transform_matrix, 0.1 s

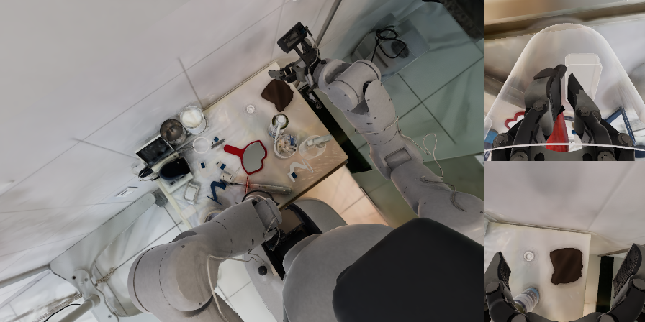R 559 -243 253, 79 12 -60, 15 -99 0, 121. L 233 77 39, 0 -1 -100, 10 100 -1, 2. Camera 313 74 995, 9 -6 -99, -57 -82 0
right matrix: 0.593 0.154 0.790 0.559 0.091 -0.988 0.124 -0.243 0.800 -0.001 -0.600 0.253; gripper: 0.121
left matrix: -0.995 0.097 0.000 0.233 0.097 0.995 -0.006 0.077 0.000 -0.006 -1.000 0.039; gripper: 0.002

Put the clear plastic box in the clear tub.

left matrix: -0.995 0.097 -0.002 0.232 0.097 0.995 -0.006 0.079 0.002 -0.006 -1.000 0.031; gripper: 0.000
